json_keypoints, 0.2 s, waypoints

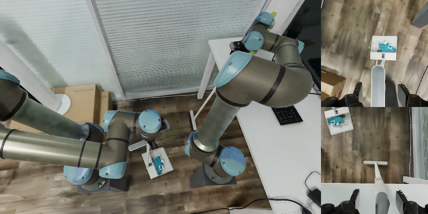R 567 -484 894, 1 14 -99, 100 8 3, 56. L 139 33 857, 14 6 -99, -92 -37 -15, 56. Camera -145 -12 1670, 50 -2 -87, -5 -100 0
{"right": {"points": [565.2, -501.1, 1013.2, 528.9, -487.1, 893.5, 605.1, -480.7, 895.5]}, "left": {"points": [122.8, 25.8, 975.5, 104.5, 18.7, 851.1, 174.4, 46.9, 862.6]}}

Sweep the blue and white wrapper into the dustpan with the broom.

{"right": {"points": [564.6, -506.9, 1058.1, 528.4, -493.1, 938.2, 604.8, -486.8, 940.4]}, "left": {"points": [122.9, 26.1, 975.5, 104.4, 18.8, 851.1, 174.6, 47.1, 862.6]}}
